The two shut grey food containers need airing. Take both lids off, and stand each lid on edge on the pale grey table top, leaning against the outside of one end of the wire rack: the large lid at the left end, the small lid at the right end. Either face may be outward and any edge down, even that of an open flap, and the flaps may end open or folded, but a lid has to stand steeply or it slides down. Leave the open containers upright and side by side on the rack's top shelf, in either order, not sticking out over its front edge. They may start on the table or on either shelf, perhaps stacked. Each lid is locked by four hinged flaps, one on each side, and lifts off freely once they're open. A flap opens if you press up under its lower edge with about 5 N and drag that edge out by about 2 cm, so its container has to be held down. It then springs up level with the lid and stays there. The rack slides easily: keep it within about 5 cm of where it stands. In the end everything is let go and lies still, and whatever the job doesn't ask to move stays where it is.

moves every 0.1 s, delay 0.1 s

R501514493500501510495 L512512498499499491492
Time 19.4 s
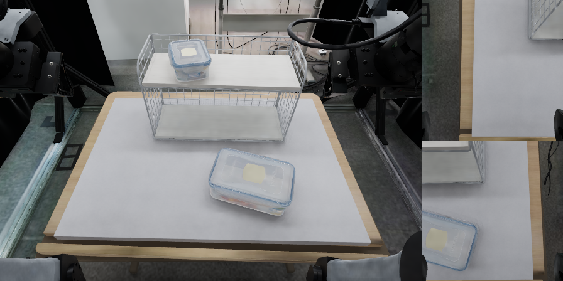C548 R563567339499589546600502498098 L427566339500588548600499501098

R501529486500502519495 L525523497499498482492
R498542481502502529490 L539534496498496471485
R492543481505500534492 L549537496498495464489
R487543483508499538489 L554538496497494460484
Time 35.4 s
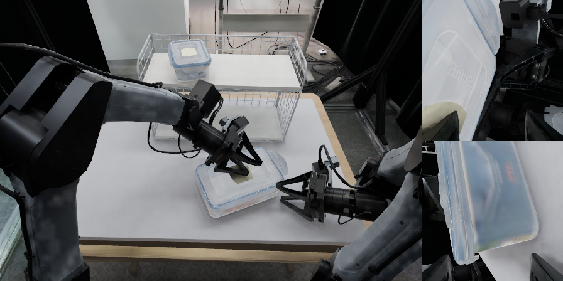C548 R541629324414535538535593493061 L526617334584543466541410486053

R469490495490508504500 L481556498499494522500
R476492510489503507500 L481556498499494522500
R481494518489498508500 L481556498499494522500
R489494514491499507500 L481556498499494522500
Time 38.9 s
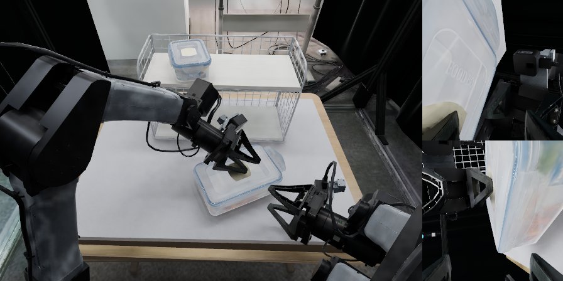C548 R533618316422518560511598485061 L525617336584544468541410485053

R506494505505502495500 L482556494498495522500
R506494505505502494500 L482556494498495522500
R506494504503502496500 L482556494498495522500
R505495503503502496500 L482556494498495522500
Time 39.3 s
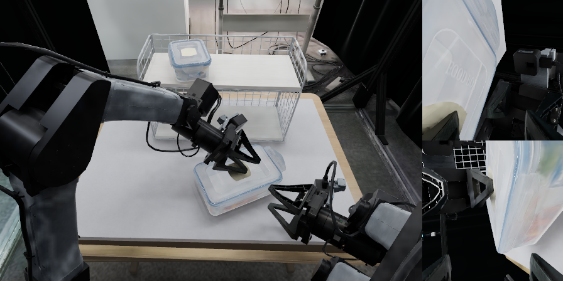C548 R534617316422518560512598485061 L525617336584544468541410485053

R505495504504502496500 L482556494498495522500
R505495504504502496500 L482556494498495522500
R505495503503502496500 L482556494498495522500
R504495502502502496500 L482556494498495522500
R505495503503502496500 L482556494498495522500
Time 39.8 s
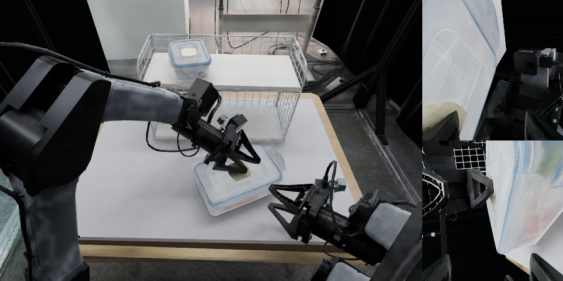C548 R534617316422518560512598485061 L525617336584544468541410485053

R505495503503502496500 L482556494498495522500
R505496503503502497500 L482556494498495522500
R505496503503502496500 L482556494498495522500
R502504506501497492500 L482556494498495522500
R500511509499494490500 L482556494498495522500
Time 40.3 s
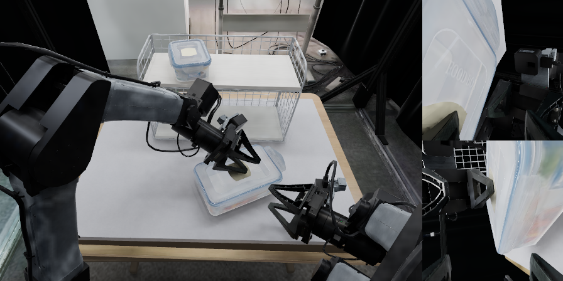C548 R534618316422519560513598486061 L525617336584544468541410485053

R498515509496493489500 L482556494498495522500
R500509507495496492500 L482556494498495522500
R502507508496498492500 L482556494498495522500
R503505510498498492500 L482556494498495522500
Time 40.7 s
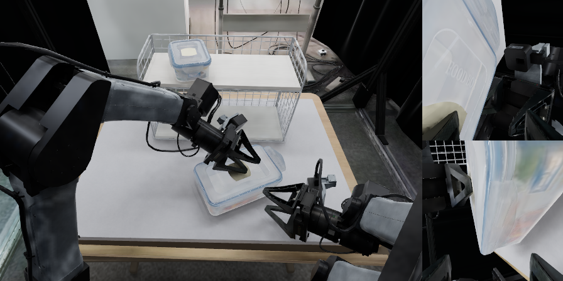C548 R532623317419527552520596483061 L525617336584544468541410485053

R502505509498497492500 L482556494498495522500
R502504509498498493500 L482556494498495522500
R503503510500498492500 L482556494498495522500
R503502510500498492500 L482556494498495522500
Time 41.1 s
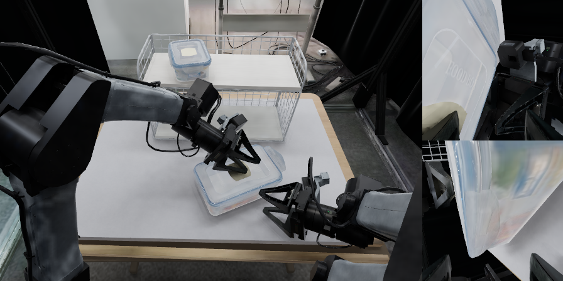C548 R531626318418533547526594479061 L525617336584544468541410485053

R503502510500498493500 L482556494498495522500
R504500510502499494500 L482556494498495522500
R505497509503500495500 L482556494498495522500
R505494508504501495500 L482556494498495522500
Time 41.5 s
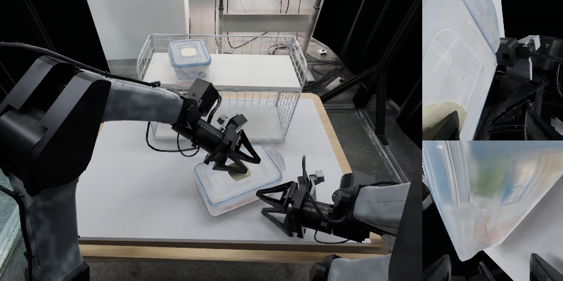C548 R530629319418537543529593477061 L525617336584544468541410485053

R505493508504501496500 L482556494498495522500
R505493508504501496500 L482556494498495522500
R505492508505501496500 L482556494498495522500
R505492508505501496500 L482556494498495522500
R505492508505501496500 L482556494498495522500
R505492508505501496500 L482556494498495522500
R505492508505501496500 L482556494498495522500
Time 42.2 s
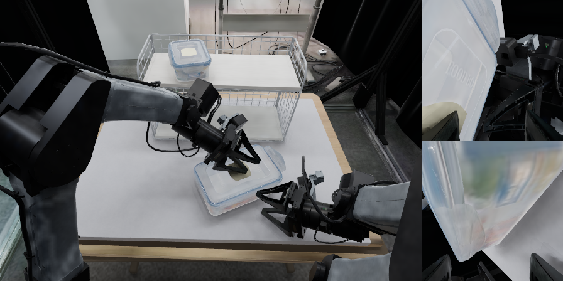C548 R531629319418537543530593477061 L525617336584544468541410485053

R505493507504500497500 L482556494498495522500
R503496504 L482556494498495522500
R502498502 L482556494498495522500
L482556494498495522500
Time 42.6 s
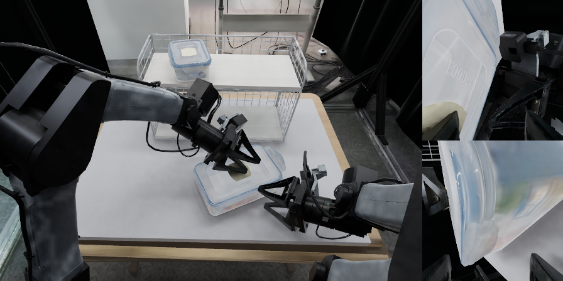C548 R532627321419538545532593481061 L525617336584544468541410485053

L482556494498495522500
R498499507501497499500 L482556494498495522500
R495498514501494499500 L482556494498495522500
R492498519501492500500 L482556494498495522500
R491499521501492501500 L482556494498495522500
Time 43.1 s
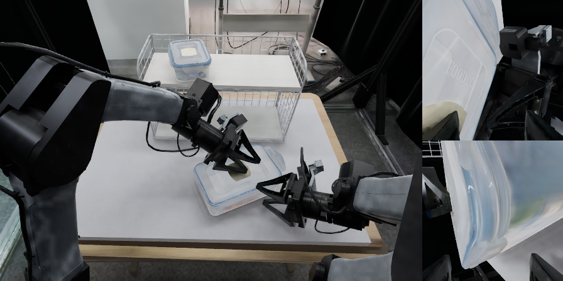C548 R531627324417538541534593484061 L525617336584544468541410485053

R494500513499495501500 L482556494498495522500
R497500506 L482556494498495522500
R499484506507499507500 L482556493497495522500
R499471506511499514500 L482556493497495521500
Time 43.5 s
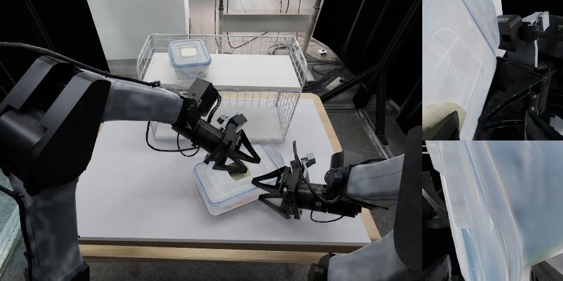C548 R529628327415538536534592483061 L525617336584544468542410485053

R500459505515499521500 L482556493497495521500
R500447504520498528500 L482556493497495522500
R500453503519498523500 L482556492497495522500
R499463502516497517500 L483556491497495522500
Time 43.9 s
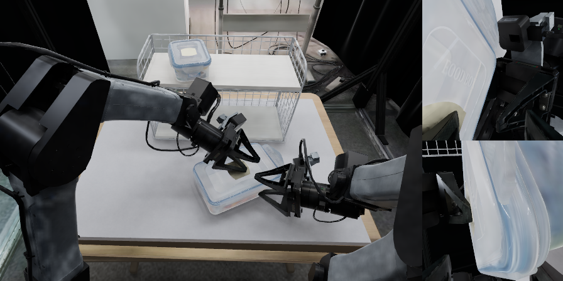C548 R529623328412527539524596487061 L525617337584544469542410485053

R500470497512499514500 L483556491497495521500
R501471493512501514500 L483556491497495521500
R502472489511504515500 L483556491496495522500
R502473486509505515500 L482556491496495522500
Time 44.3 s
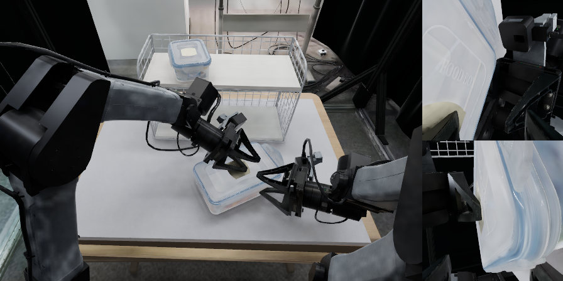C548 R530622327413524543522597491061 L525617337584544469541410485053

R502473483507506514500 L482556491496495522500
R502473482507507514500 L482556491496495522500
R502475481507508513500 L482556492497495522500
R501479481506509512500 L482556492497495521500
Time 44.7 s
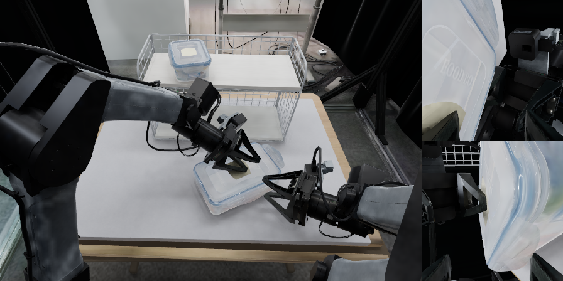C548 R533620323417521552519598491061 L525617337584544469542410485053

R500486483500507504500 L482555492497495521500
R499496485492505496500 L482556492496495522500
R501502493494503493500 L482556491496495522500
R506501502501502491500 L482555492497495521500
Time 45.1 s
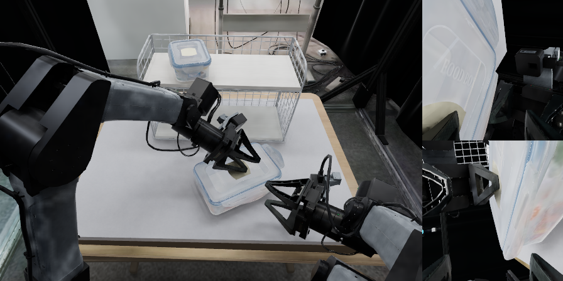C548 R532616318420522557516598485061 L525617337584544469542410485053

R505502502501501495500 L482555492497495521500
R503502501 L482556492496495522500
R503501502 L482556491496495521500
R503500501 L482555492497495521500
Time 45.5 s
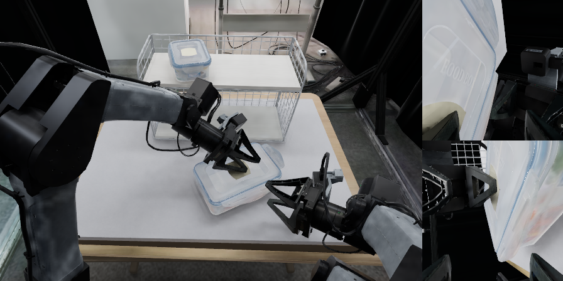C548 R533616318421524557520597486061 L525617337584544469542410485053

R503499501 L482556492497495521500
R503499501 L482556492497495521500
R503499502 L482556491496495521500
R503500501 L482556491496495522500
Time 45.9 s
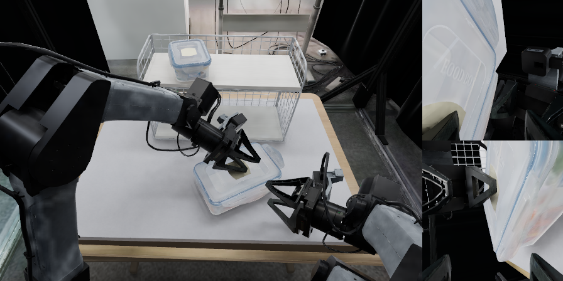C548 R533616318421524557520597487061 L525617337584544469542410485053

R502500501 L482555492497495521500
R502500501 L482556492497495521500
R502500501 L482556492496495521500
R502500501 L482556491496495521500
R502500501 L482555492497495521500
R502500501 L482556492497495522500
R502500501 L482556491496495522500
R502500501 L482556492496495521500
R502499501 L482556492497495521500
R502500501 L482556491497495521500
L482556492496495522500
L482556492496495522500
L482555492497495521500
L482555492497495521500
L482556492497495522500
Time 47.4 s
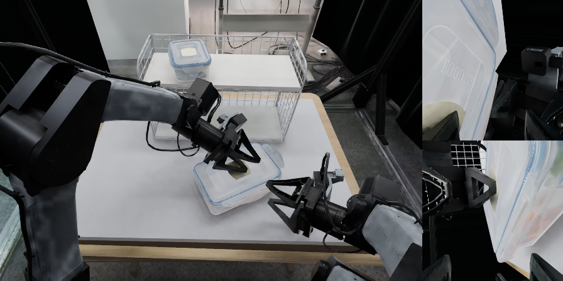C548 R533616318422524557520597486061 L525617337584544469542410485053

L482556492497495522500
L482555492497495521500
L487541494498496516500
L492527497498497510500
R503492497 L496506499499499505500
R507484494 L499485500500500501500
R502475503506493494500 L489479504501492498500
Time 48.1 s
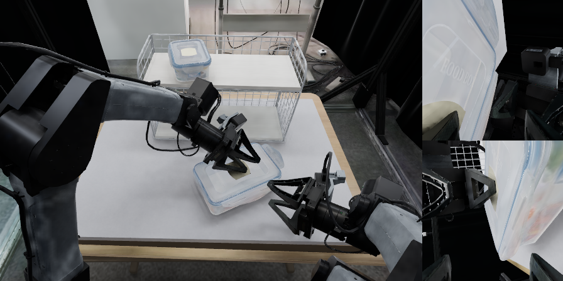C548 R534614316422525557514596477061 L524616336583546467544411488053

R495472513515485487500 L478473509503484494500
R479479522510479486495 L464478518501475492500
R466489527501477487495 L457487526497470491500
R457497531488483491495 L457506533492471491506
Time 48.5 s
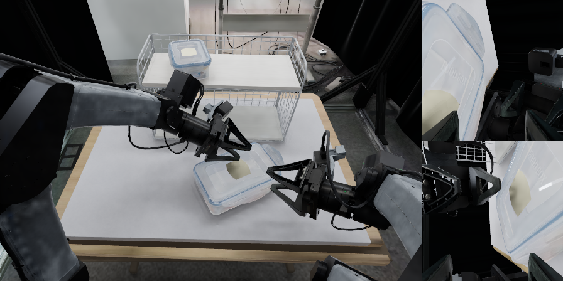C548 R531607323416528547531595498058 L518609343592538487536408482053

R454503533480490492500 L458520535488474491506
R456512532477498494500 L466538527485484492500
R460518530477502494500 L474555518482494493500
R476527519482505495500 L485558497482501495500
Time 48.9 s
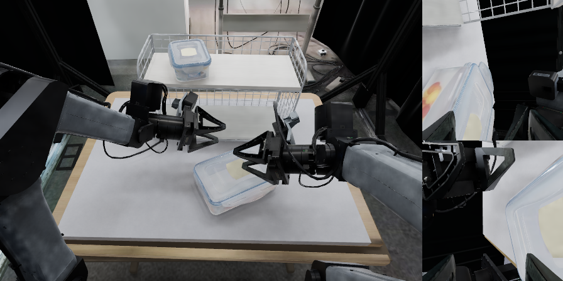C548 R514607335413540528541591497055 L505616358596525510526404491058

R489535510487505497500 L493546483486505495500
R500538500488506495500 L498522481492505496500
R503543488485505493500 L499510486494503498500
R505543484485505491500 L498504490496501499500
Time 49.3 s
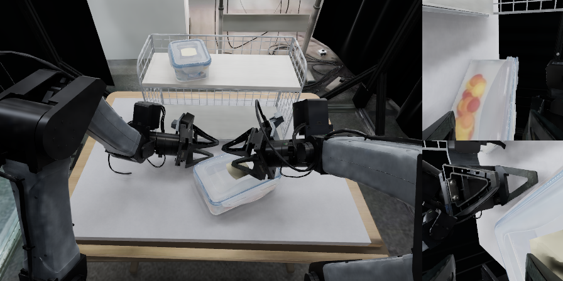C548 R512615339416546529544589486055 L504627356598521504521402499058

R507542483485505490500 L498503492497500499500
R508545480484505489500 L498504493497500500500
R511554476482506487500 L498506492496500501500
R511553477482506487500 L497506493496499501500
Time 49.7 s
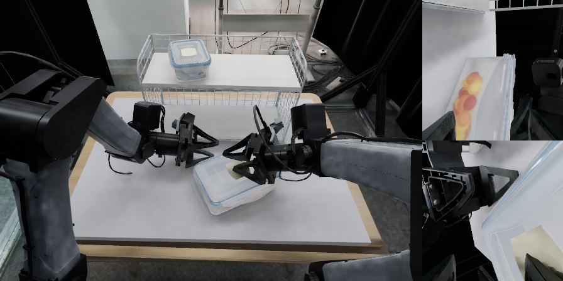C548 R513616339417548529545588484053 L504626356598520503520402498058

R511552477483506487500 L498506494497499501500
R511549478483506487500 L498505494497499501500
R511549478484506487500 L498505494497499501500
R511550478483506487500 L498505494497499501500
R511550478483506487500 L498505494497499501500
R511550478483506487500 L498505494497499501500
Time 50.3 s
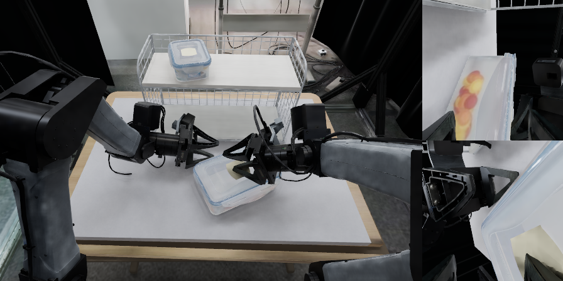C548 R513616339417548529545588484053 L504626355598521503521402499058

R511550477483506487500 L498504495
R511551477483506487500 L499502497
R510551478483506487500
R511550478483506487500
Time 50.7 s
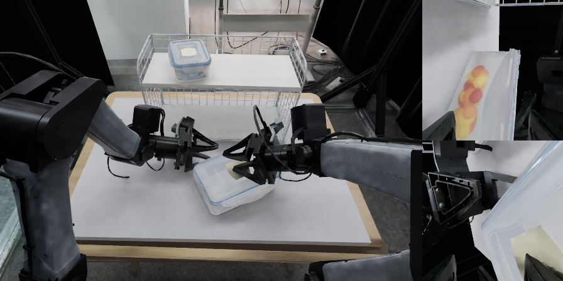C548 R513616339417548529545588484053 L503628354598521503521402501058

R511550478483506487500
R511550478483506487500
R511550478483506487500
R511550477483506487500 L500499501
R511550477483506487500 L500498502
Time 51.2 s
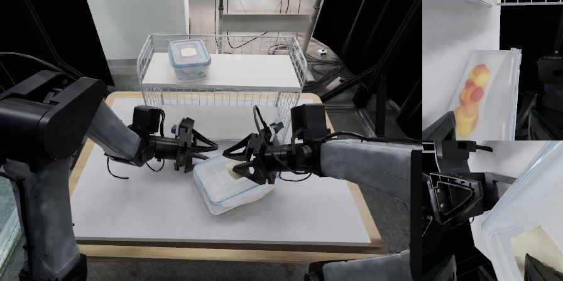C548 R513616339417548529545588484053 L503628354598521503521402502059

R511550477483506487500 L504499493500502499500
R511550478483506487500 L507499484500504499500
R511551478483506487500 L510499476499506499500
R511551477483506487500 L512497472499508499500
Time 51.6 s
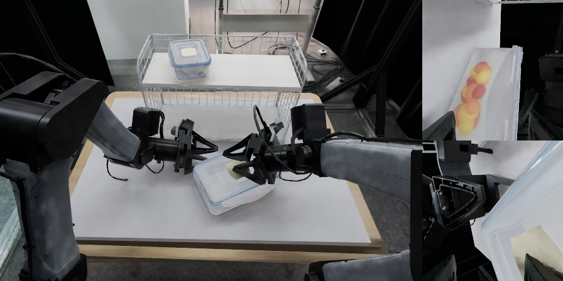C548 R513616339417548529545588484053 L504630350598522501522402504059

R511550477483506487500 L510493480501507498500
R511550478483506487500 L507491487502505497500
R511550478483506487500 L507478487504511492500
R511550478483506487500 L507465488505516487500
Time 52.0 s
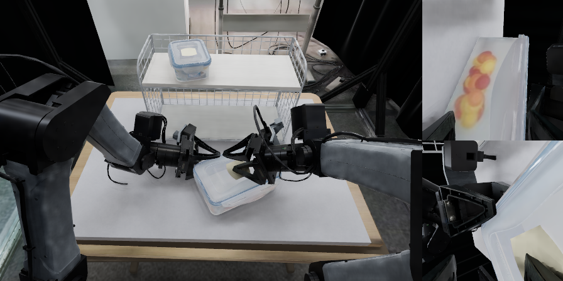C548 R513616339417548529545588484053 L505630349597522501522403502059

R511550477483506487500 L505452488507521483500
R511550477483506487500 L503444486509525480500
R511550478483505487500 L501455486507521484500
R510550478483505487500 L501468487505516489500
